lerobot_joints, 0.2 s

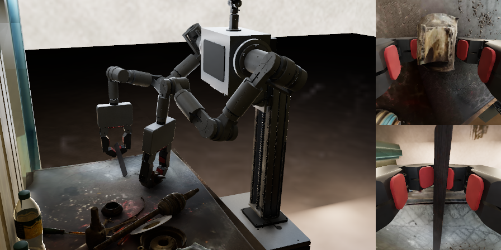R joints 144 -97 67 55 16 -107 -66, 562 -347 -12, 0 1 -100, -100 0 0, 2. L joints -118 -108 158 -87 -17 104 -26, 457 36 20, 10 -14 -99, -79 -61 0, 59. Torso joints 579. Base. Camera 814 1572 856, -30 -89 -34, -95 32 0
{"right_j1.pos": 144.1, "right_j2.pos": -96.6, "right_j3.pos": 66.5, "right_j4.pos": 55.3, "right_j5.pos": 15.9, "right_j6.pos": -106.9, "right_j7.pos": -66.5, "right_grip.pos": 2, "left_j1.pos": -118.5, "left_j2.pos": -108.2, "left_j3.pos": 158.0, "left_j4.pos": -86.9, "left_j5.pos": -17.5, "left_j6.pos": 103.9, "left_j7.pos": -25.9, "left_grip.pos": 55, "t1.pos": 579.4, "forward.pos": 0.0, "left.pos": 0.0, "turn_left.pos": 0.0}

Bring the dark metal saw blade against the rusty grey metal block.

{"right_j1.pos": 144.1, "right_j2.pos": -96.6, "right_j3.pos": 66.5, "right_j4.pos": 55.3, "right_j5.pos": 15.9, "right_j6.pos": -106.9, "right_j7.pos": -66.5, "right_grip.pos": 0, "left_j1.pos": -118.5, "left_j2.pos": -108.2, "left_j3.pos": 158.0, "left_j4.pos": -86.9, "left_j5.pos": -17.5, "left_j6.pos": 103.9, "left_j7.pos": -25.9, "left_grip.pos": 45, "t1.pos": 579.4, "forward.pos": 0.0, "left.pos": 0.0, "turn_left.pos": 0.0}
